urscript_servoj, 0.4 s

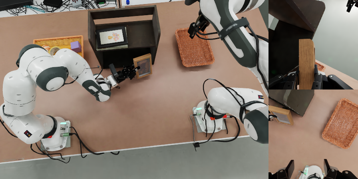R joints -10 -40 24 -119 16 82 -18, 304 -353 479, -1 1 -100, 48 -88 -1, 66. L joints -48 38 -9 -133 -164 90 159, 327 -74 140, 36 -92 18, -88 -27 40, 29. Camera -145 -13 1113, 30 -2 -95, -11 -99 -1
servoj([-0.1786, -0.6920, 0.4203, -2.0795, 0.2805, 1.4316, -0.3071]) # right
rq_move(66) # right
servoj([-0.8369, 0.6639, -0.1497, -2.3202, -2.8704, 1.5735, 2.7724]) # left
rq_move(171) # left

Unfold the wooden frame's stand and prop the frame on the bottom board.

servoj([-0.1611, -0.6905, 0.4095, -2.0960, 0.2622, 1.4541, -0.3330]) # right
rq_move(68) # right
servoj([-0.8302, 0.6935, -0.1686, -2.2900, -2.8873, 1.5841, 2.7941]) # left
rq_move(255) # left
